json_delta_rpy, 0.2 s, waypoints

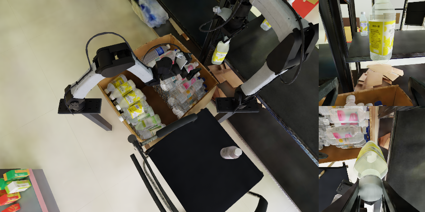R 244 -307 202, 0 -2 -100, 57 -82 2, 31. L 207 -183 74, 43 -90 -4, -90 -43 1, 95. Camera -291 2 829, 33 -1 -94, -1 -100 0

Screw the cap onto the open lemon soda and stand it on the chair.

{"right": {"position": {"x": 0.2, "y": 34.6, "z": -8.9}, "rotation": {"roll": 0.6, "pitch": 1.4, "yaw": 7.8}, "grip": 0.27}, "left": {"position": {"x": 0.0, "y": 0.2, "z": 0.1}, "rotation": {"roll": 0.1, "pitch": 0.1, "yaw": 0.1}, "grip": 0.98}}
